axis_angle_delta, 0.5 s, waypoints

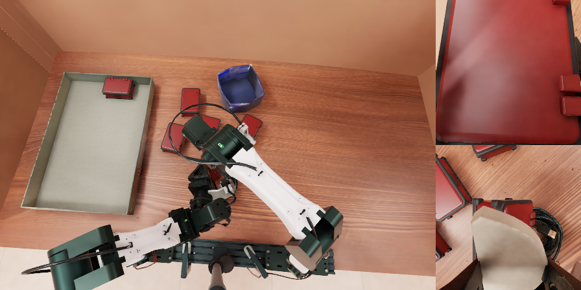R 277 5 196, 23 -9 -97, -70 -70 -10, 45. L 254 62 107, 92 0 -39, -36 -32 -87, 72. Camera 74 20 893, 33 1 -94, 7 -100 1

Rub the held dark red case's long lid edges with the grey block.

right position: -0.7 1.1 -2.1; rotation: -0.47 0.78 0.42 1.3; gripper: 0.0
left position: 0.1 -0.2 0.3; rotation: 0.87 -0.10 -0.48 4.6; gripper: 3.1
